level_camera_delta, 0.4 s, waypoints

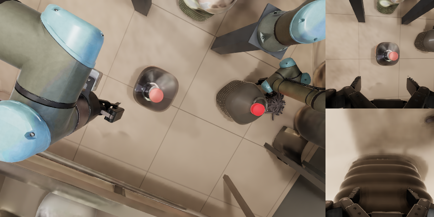R 743 1391 -192, -45 83 -32, 60 1 -80, 87. L -140 543 -96, 10 99 -5, 90 -12 -42, 87. Camera 1531, 4 97 -22, 100 -5 0

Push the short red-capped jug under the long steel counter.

R497494491499501500501 L500500500500500500501
